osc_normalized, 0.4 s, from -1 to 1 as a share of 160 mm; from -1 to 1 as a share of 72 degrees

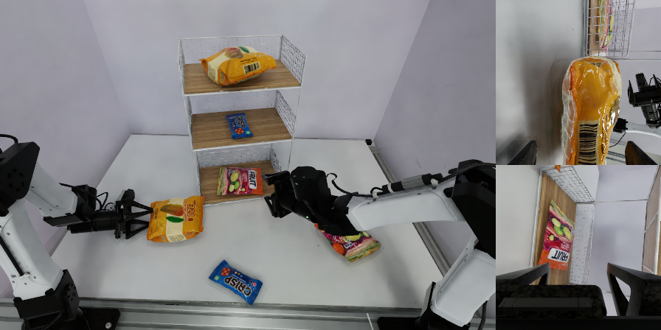R 322 -44 151, 73 57 -38, 35 17 92, 69. L 283 314 45, 34 -89 -30, 5 -30 95, 69. Camera -165 7 668, 75 1 -66, 2 -100 1

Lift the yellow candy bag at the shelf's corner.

[-0.447, -0.106, 0.320, 0.042, -0.033, 0.354, -0.47, -0.002, 0.001, -0.002, -0.008, 0.008, 0.004, 1.00]
